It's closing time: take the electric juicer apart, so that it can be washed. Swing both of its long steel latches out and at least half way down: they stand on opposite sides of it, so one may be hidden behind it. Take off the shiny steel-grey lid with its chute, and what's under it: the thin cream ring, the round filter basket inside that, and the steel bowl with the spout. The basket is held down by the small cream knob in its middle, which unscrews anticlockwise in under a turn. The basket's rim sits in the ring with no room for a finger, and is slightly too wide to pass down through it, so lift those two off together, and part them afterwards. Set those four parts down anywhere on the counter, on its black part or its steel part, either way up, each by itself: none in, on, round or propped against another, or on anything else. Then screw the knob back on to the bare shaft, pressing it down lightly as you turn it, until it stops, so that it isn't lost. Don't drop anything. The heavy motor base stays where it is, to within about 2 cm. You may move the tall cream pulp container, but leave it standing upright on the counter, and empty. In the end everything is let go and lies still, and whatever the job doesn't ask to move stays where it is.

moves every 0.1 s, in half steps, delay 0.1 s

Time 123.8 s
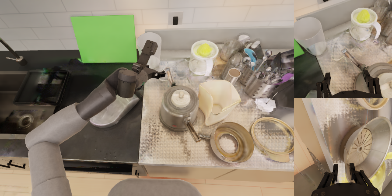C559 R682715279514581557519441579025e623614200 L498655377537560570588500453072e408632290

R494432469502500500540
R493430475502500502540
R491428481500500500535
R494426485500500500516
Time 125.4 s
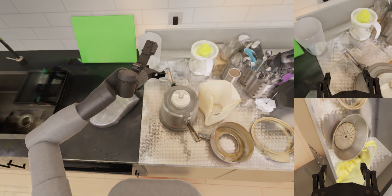C559 R679688271514581557519441579072e615606183 L498655377537560570588500453072e408632290

hold
hold
hold
hold
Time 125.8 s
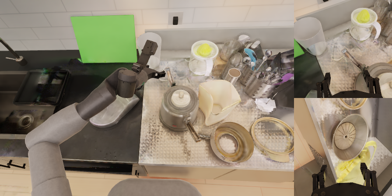C559 R679688271514581557519441579072e614606183 L498655377537560570588500453072e408632290

hold
hold
hold
hold
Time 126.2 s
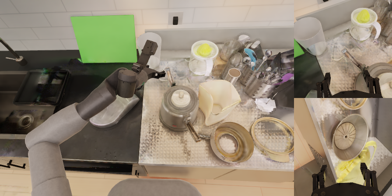C559 R679688271514581557519441579072e614606183 L498655377537560570588500453072e408632290

done
